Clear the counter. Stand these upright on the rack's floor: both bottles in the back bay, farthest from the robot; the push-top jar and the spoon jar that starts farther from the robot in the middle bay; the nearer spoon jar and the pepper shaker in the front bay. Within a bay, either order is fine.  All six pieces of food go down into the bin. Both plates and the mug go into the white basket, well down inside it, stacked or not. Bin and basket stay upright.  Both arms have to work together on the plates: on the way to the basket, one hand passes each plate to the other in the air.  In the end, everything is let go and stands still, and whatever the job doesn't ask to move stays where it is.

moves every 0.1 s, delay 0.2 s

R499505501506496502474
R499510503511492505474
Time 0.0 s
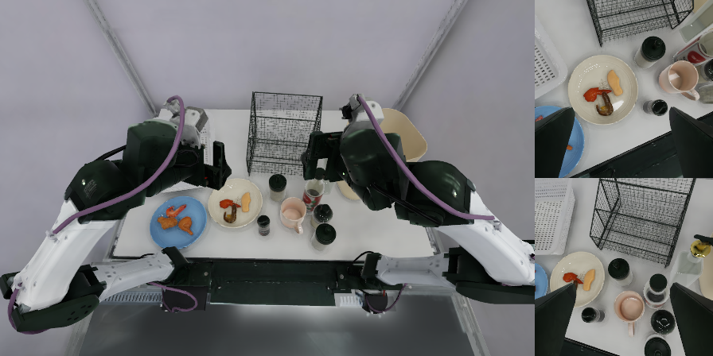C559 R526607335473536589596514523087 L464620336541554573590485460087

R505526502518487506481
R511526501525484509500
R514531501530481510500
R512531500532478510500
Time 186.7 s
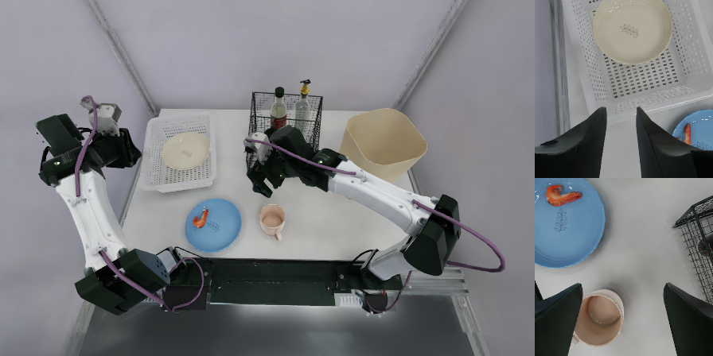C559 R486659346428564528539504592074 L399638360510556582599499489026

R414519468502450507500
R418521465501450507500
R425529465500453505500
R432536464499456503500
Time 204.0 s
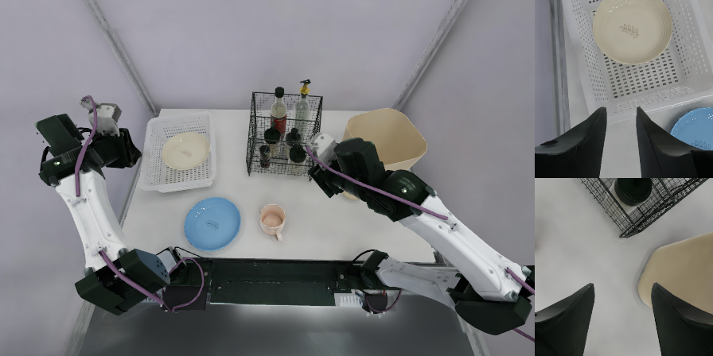C559 R534643341464562570565464566052 L399638360510556582599499489026

R426534464506453489500
R428537465506452489500
R429538465507451489500
R433538468507450489500
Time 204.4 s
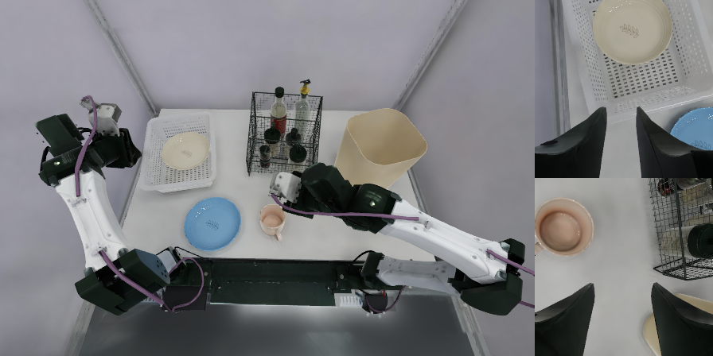C559 R513654330445568549523456587052 L399638360510556582599499489026

R436539470507450489500
R440540474508449490500
R440538477509449491500
R439534482509451495500
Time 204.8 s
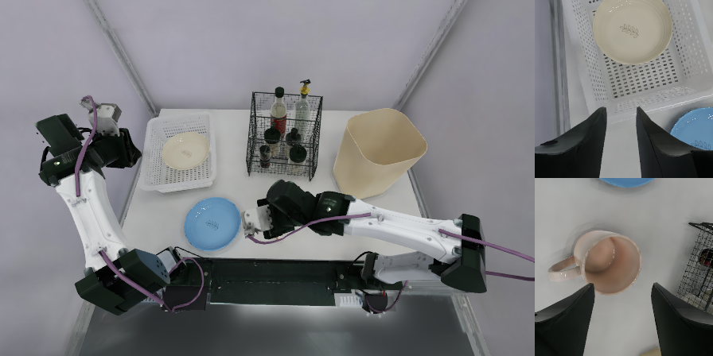C559 R496670321442578523475456586052 L399638360510556582599499489026

R436534485510454497500
R446531488507465499500
R457529490505475501500
R472513492503485503500
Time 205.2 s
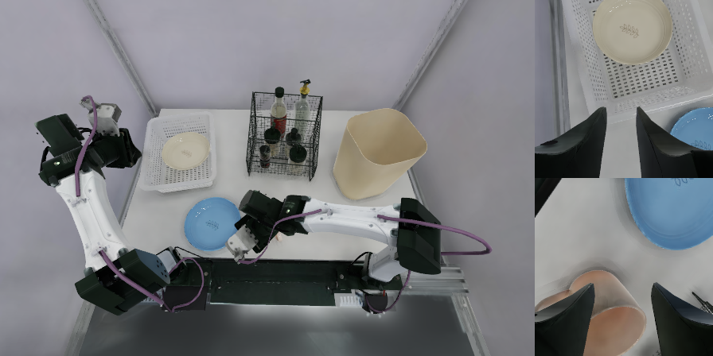C559 R481686317449586502436460566052 L399638360510556582599499489026

R480499494502490506500
R483490494502493507500
R484489494501495507500
R486490494501495506500
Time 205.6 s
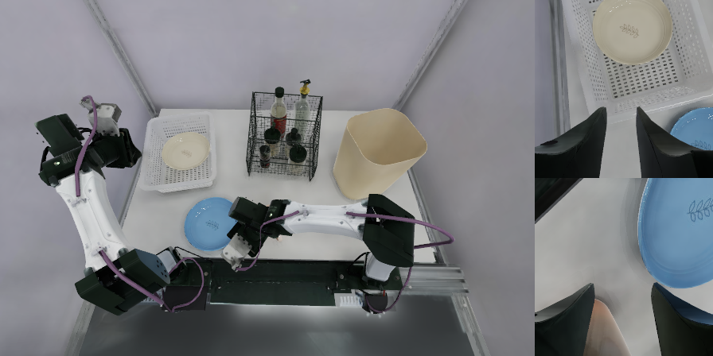C559 R476694316453588498426462556052 L399638360510556582599499489026

R487491494500496506500
R489492495500496505500
R493494496500498503500
R497495498
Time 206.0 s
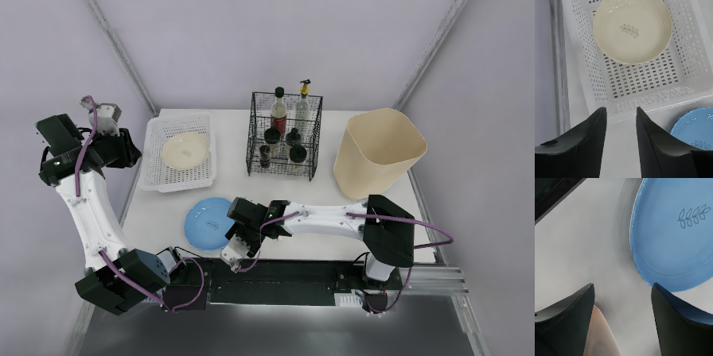C559 R474693315450587497426459553052 L399638360510556582599499489026

R499497499
hold
hold
hold
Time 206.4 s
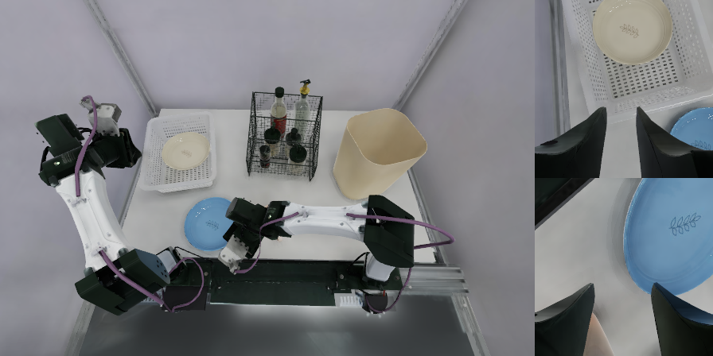C559 R472692314448586496426457552052 L399638360510556582599499489026

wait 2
R493504501501500502480
R484509502503501504480
R480516501502501504485
R481524500
R486531501
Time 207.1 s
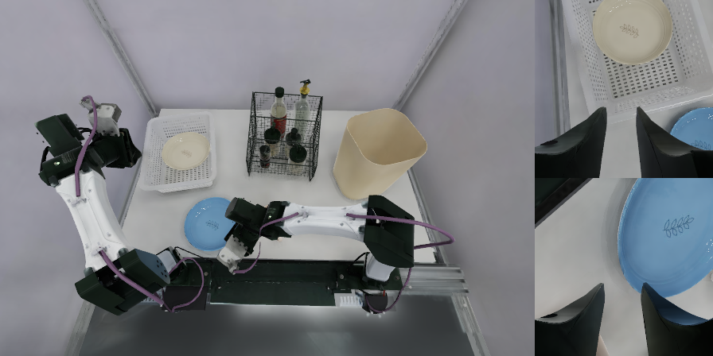C559 R470691314445584497427454551033 L399638360510556582599499489026

R489532503501503498500
R490529502501503498500
R492529502501502497500
R495523502501502497500
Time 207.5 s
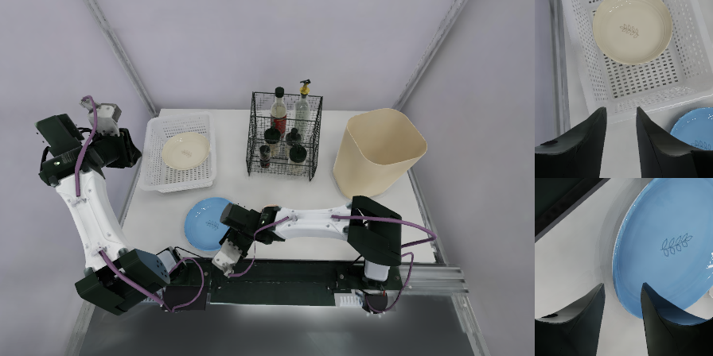C559 R465697313444583496427453550032 L399638360510556582599499489026

R498516504501503497500
R499510505501503498500
R499507505501503499500
R500509504501503498500
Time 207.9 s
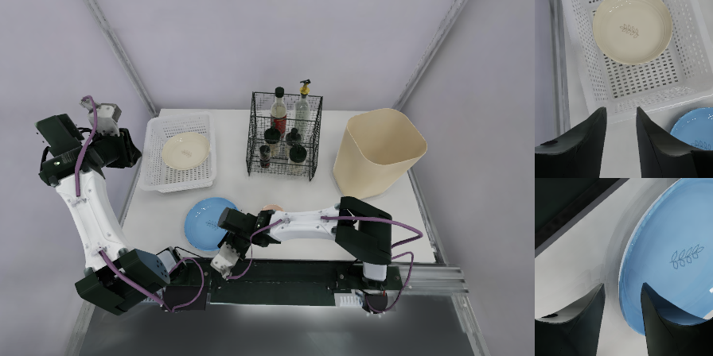C559 R464701313446584496426455550032 L399638360510556582599499489026

R501510504501503498500
R502510504501503498500
R502507503
R501503501
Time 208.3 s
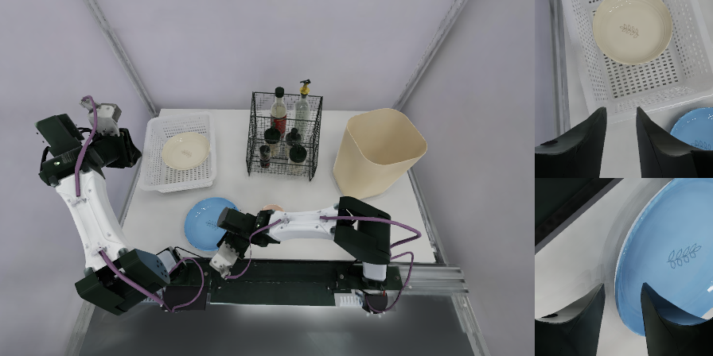C559 R463702313445584497427454550032 L399638360510556582599499489026

hold
hold
R501501499
R502502499
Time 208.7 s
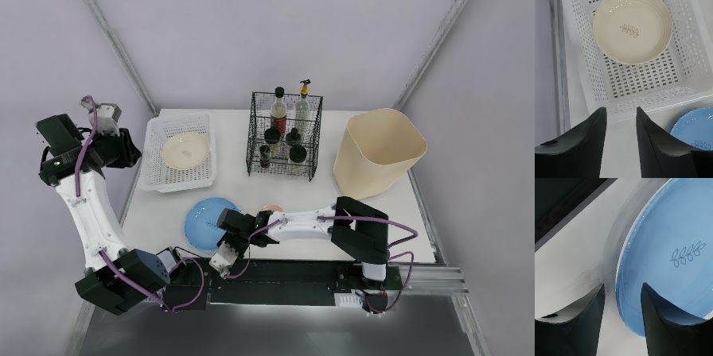C559 R463703314446584498427454551032 L399638360510556582599499489026

R502502499
R502502499
R502502499
R502502499
R502502499
R502502499
R502502500
R502502499
R502502499
R502502500
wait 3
R500500500500499500468 L500500500500500500510
R500500500500499500468 L500500500500500500510
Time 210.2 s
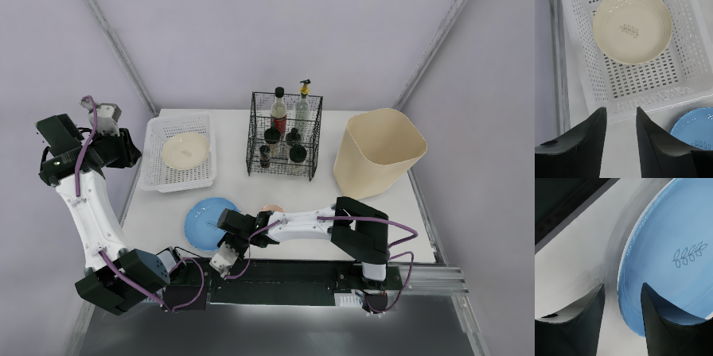C559 R464703314446584498427454551032 L399638360510556582599499489026

R500500500500499500481 L500500501500500500507
hold
hold
hold
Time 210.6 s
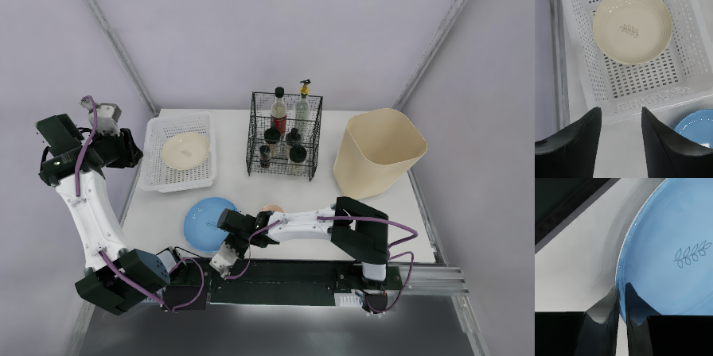C559 R464703314446584498427454551004 L399638360510556582599499489036

R504488498499499498498 L509503491496495494500
R508477496498499496498 L519506481492491489500
R513456499498499495498 L534507467488484483500
R516435502497499496498 L549506456486481479500
R521416514 L557506448484477477500
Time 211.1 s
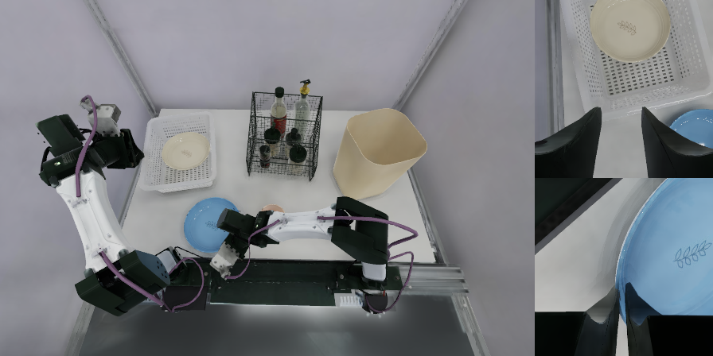C559 R465703313449586498426457551004 L401638358509558581600494493036

R523404526499500502498 L558509444482474475500
R528405537 L555513445481472474500
R532412540499501500498 L551514448480470474500
R531422536 L542510455483473478500
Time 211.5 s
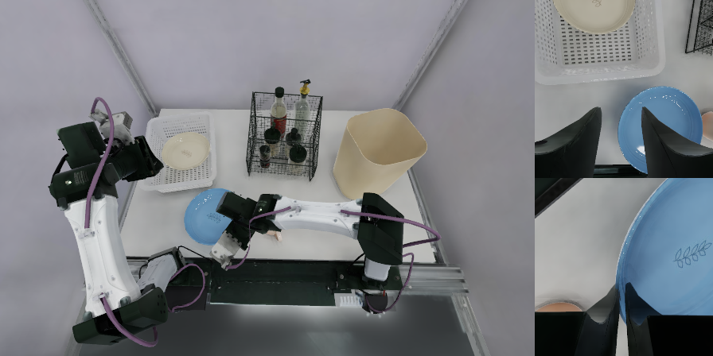C559 R469684318451587496425460552004 L420636345510563577597476507036

R531428532498499499498 L534505463486475481500
R523440525499499500498 L520506480490480487500
R516457519499499500498 L511508494494484492500
R510480508 L501508501497487496500
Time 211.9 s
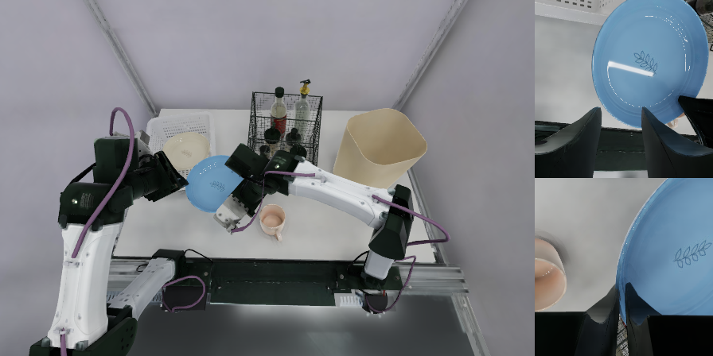C559 R475658333447585499428456554004 L438638332516572567588459524036

R507493501497499498498 L496507503498490499500
R505497498 L496505503499494500500
R503494498 L495503502500495501500
R501492500 L496503502500497502500
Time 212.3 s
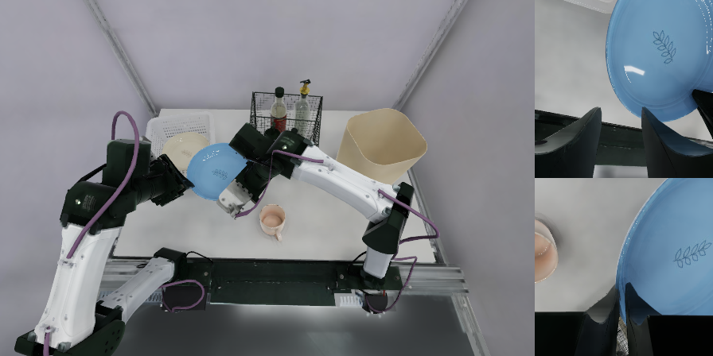C559 R478652336449586498427457554004 L440639331514574566582455534036

R501492501 L496503502500497502500
R500492501 L497503502
R500492502 L498502501
R499494501
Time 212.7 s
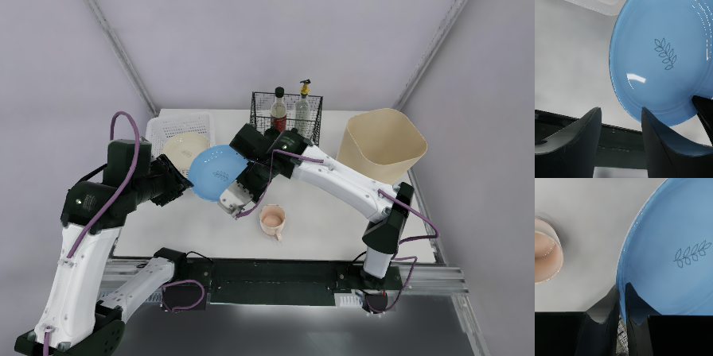C559 R478652336449586497427459554004 L440640331512574566582455536036

R499496500
R500498500
hold
hold
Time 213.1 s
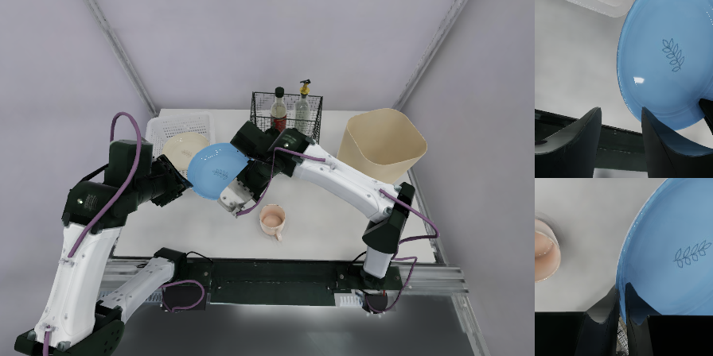C559 R478651336448585497428458554004 L439640331510574566582456537036

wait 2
L500505509503501500500
L500510517506501501500
L501515520506501501500
L501513521505502500500
L500511521505501500500
L500510521504501500500
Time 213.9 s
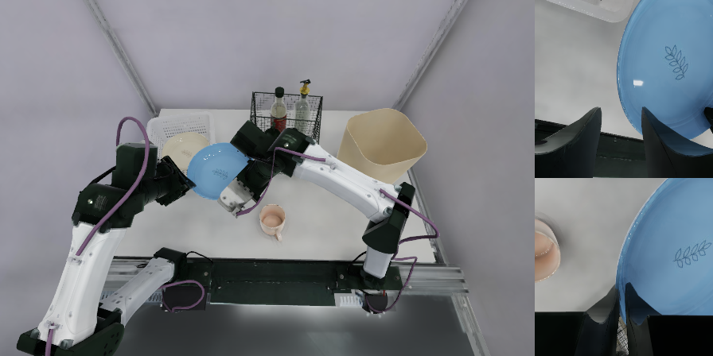C559 R478651336448585497428457554004 L440645334510573568582455536036

L500512518502501500500
L499513516500501501500
L498510512
L499506508
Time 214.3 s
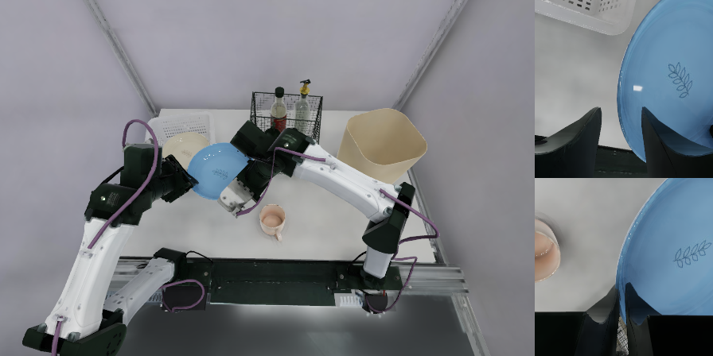C559 R478651336448585497428457554004 L439649339510571569582454535036

L500501504
L500500503
L500501502
L500501502
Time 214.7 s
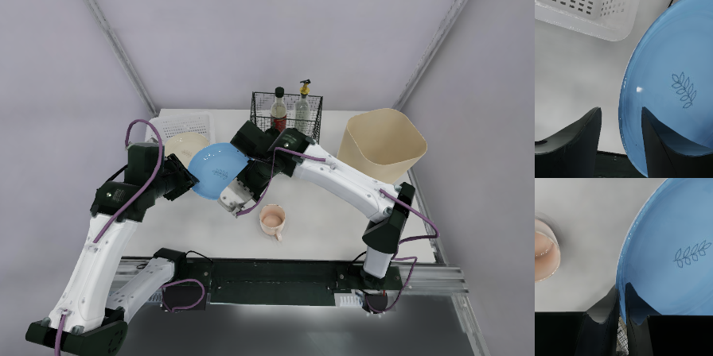C559 R478651336448585497428457554004 L439651341509571569582455536036

hold
hold
hold
hold
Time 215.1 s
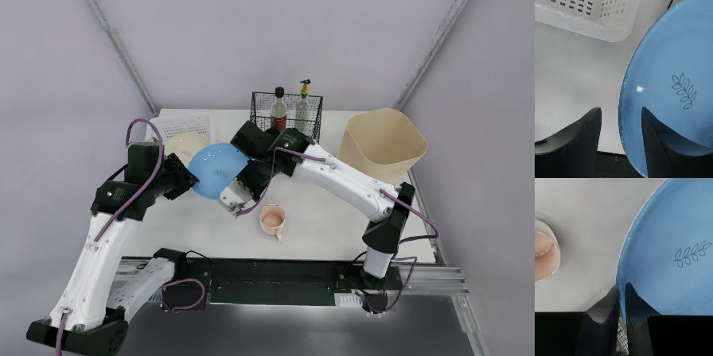C559 R478651336448585497428457554004 L439651342509572569582455535036

hold
L499499500500500499464
L499500500500500499464
L500499500501500500477
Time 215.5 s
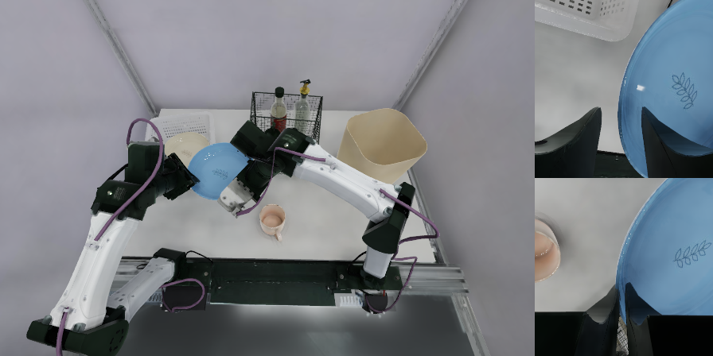C559 R478651336448585497428457554004 L439651342510572569583455535030

R502501501 L498501498
R502501501 L499501497
R502501501 L498501498
R502501501 L498501498
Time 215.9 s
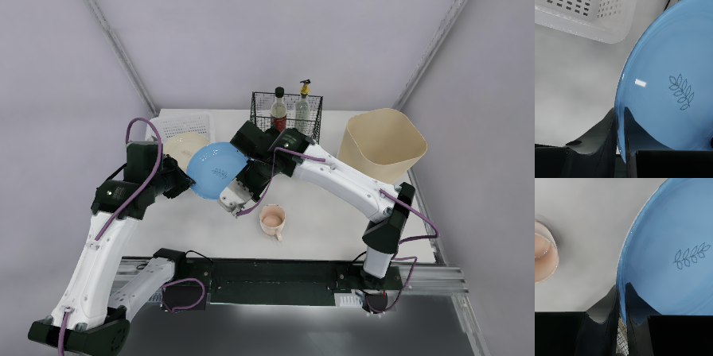C559 R478650336447585497427457553004 L439651342511571569582454535005

R502501501 L498501498
R502501500 L498501498
R502501501 L498501498
R502501501 L498501498
R502501501 L499501498
R503501500 L499502498
R503501500 L499502498
R503501500 L499502498
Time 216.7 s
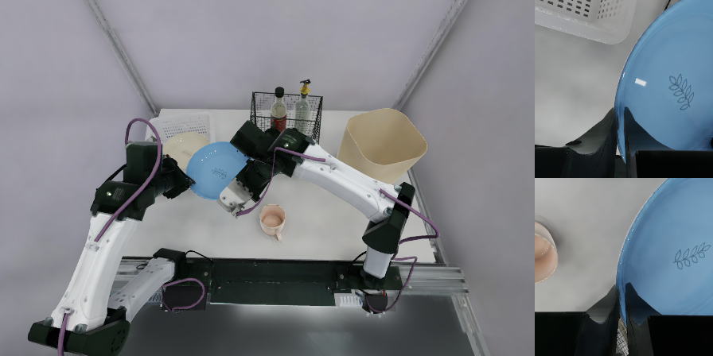C559 R477650336447585497428456553004 L439651342510571570582454535005

R502501500 L499502498
R502501500 L499502498
R502501500 L499502499
R502501500 L499502499
R502501500 L499502498
R502501500 L499502499
R502501500 L499502499
R502501500 L499502499
R502501500 L499502499
R502501500 L499502499
R502501500500500499526 L499502499
R502501500500500499526 L500502499
R501500500500500499522
R495498498 L505495504502499496497
